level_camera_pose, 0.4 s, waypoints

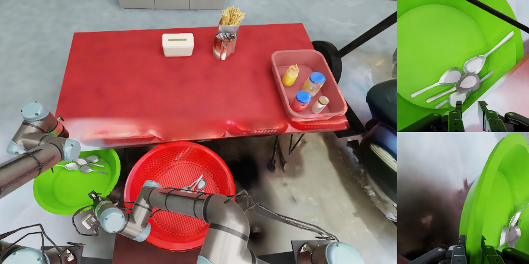R -419 1108 263, -51 75 42, -51 -66 56, 18. L -544 1018 472, 1 100 1, -80 0 60, 26. Camera 1078, 3 87 49, 100 -3 0
R395777316449575542449434556018 L364754368501600501420500560026

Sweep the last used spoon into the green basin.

R396777307449575542449434556000 L361747369502600508414498552037
